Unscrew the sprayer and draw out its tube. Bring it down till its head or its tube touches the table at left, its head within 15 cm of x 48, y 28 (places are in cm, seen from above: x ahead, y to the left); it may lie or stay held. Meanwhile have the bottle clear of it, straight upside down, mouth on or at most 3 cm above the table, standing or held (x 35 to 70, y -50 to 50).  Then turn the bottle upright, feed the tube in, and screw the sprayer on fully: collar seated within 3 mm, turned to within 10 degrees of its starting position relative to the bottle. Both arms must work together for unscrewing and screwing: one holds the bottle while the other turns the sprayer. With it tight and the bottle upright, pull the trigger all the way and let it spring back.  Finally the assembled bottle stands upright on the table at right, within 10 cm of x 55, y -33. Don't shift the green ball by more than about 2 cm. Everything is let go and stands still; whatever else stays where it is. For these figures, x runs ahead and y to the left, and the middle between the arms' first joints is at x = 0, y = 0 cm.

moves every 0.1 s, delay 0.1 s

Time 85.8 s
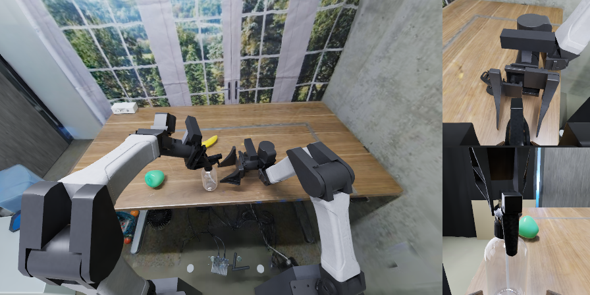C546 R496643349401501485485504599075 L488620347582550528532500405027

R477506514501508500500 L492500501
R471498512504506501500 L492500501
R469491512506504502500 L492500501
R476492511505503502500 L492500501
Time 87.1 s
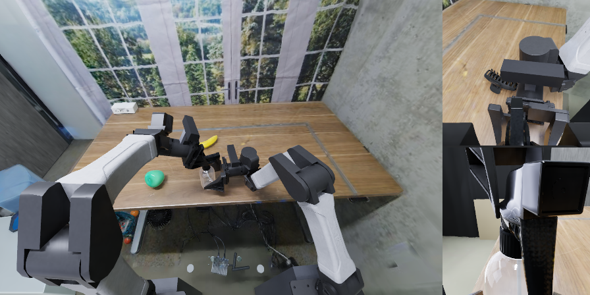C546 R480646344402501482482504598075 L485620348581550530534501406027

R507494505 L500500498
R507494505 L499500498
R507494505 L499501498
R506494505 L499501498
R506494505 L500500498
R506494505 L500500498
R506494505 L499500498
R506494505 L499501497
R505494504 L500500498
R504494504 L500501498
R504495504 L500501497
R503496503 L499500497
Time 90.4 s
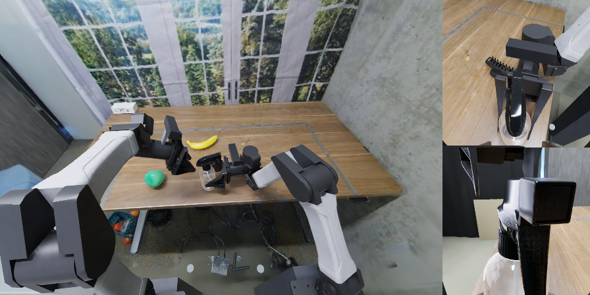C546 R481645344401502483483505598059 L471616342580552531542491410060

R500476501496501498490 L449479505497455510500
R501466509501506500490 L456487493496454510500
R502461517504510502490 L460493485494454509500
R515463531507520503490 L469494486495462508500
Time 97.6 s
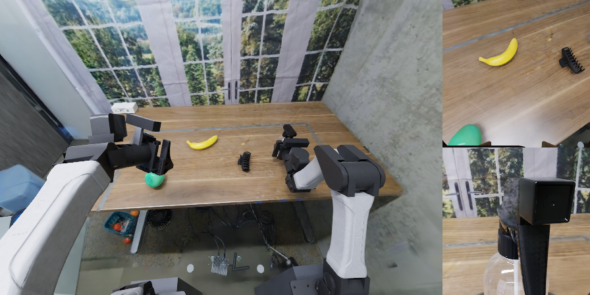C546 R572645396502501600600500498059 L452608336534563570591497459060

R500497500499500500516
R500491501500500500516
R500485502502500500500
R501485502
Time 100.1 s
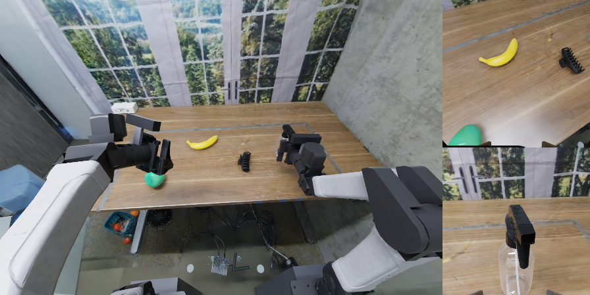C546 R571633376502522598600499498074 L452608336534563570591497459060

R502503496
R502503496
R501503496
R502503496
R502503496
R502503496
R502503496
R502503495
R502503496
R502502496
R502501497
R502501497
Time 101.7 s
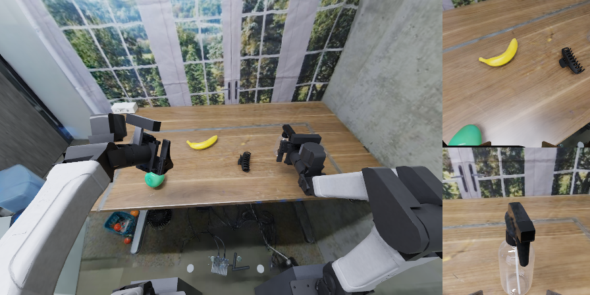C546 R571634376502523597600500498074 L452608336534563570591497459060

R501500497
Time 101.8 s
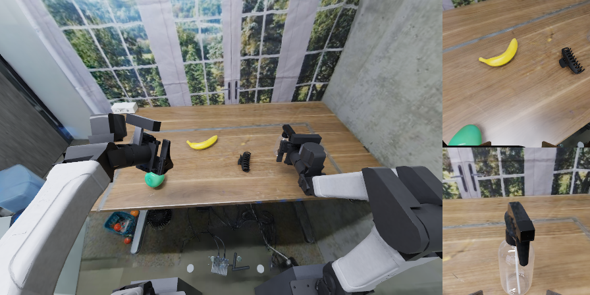C546 R571634376502523597600500498074 L452608336534563570591497459060

done
